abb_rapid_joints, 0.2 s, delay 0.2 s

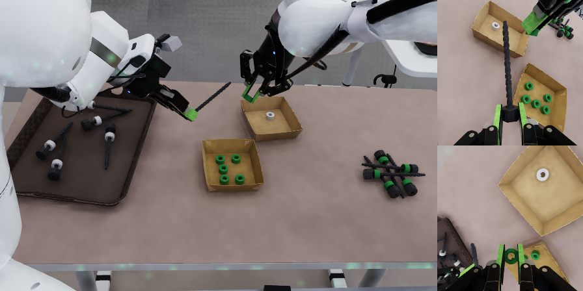R joints 31 16 7 -104 10 136 64, 550 22 130, 12 30 -95, -51 -80 -32, 21. L joints -26 4 17 -129 -63 124 86, 514 169 97, 0 -74 -67, -78 -42 46, 25. Camera -256 197 709, 73 -10 -67, -7 -99 8
T_ROB_R: MoveAbsJ [30.7,15.8,6.9,-103.6,9.8,136.3,63.5], vmax, fine, tool0;
T_ROB_R: g_MoveTo 21.2;
T_ROB_L: MoveAbsJ [-26.2,4.4,16.7,-129.4,-62.9,123.5,85.7], vmax, fine, tool0;
T_ROB_L: g_MoveTo 25.3;

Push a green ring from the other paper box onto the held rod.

T_ROB_R: MoveAbsJ [23.4,22.4,9.7,-92.9,24.2,128.3,53.4], vmax, fine, tool0;
T_ROB_R: g_MoveTo 0.0;
T_ROB_L: g_MoveTo 0.0;
